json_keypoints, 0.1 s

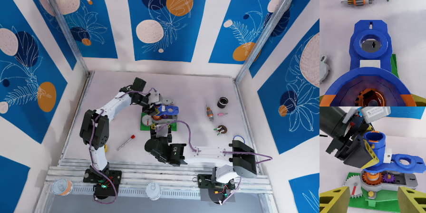R 218 13 222, 96 13 -25, 14 -99 1, 47. L 359 28 171, 4 -76 -65, -100 -4 -2, 50. Camera -165 18 991, 55 0 -84, 4 -100 3
{"right": {"points": [102.7, -3.2, 251.3, 213.2, 46.1, 221.4, 222.6, -20.3, 221.8]}, "left": {"points": [354.1, 119.7, 248.8, 324.5, 26.8, 170.6, 394.4, 29.8, 171.9]}}

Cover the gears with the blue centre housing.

{"right": {"points": [102.9, -3.1, 251.2, 213.4, 46.2, 221.3, 222.8, -20.1, 221.6]}, "left": {"points": [352.0, 120.3, 228.1, 328.1, 27.8, 150.4, 383.6, 29.7, 150.8]}}
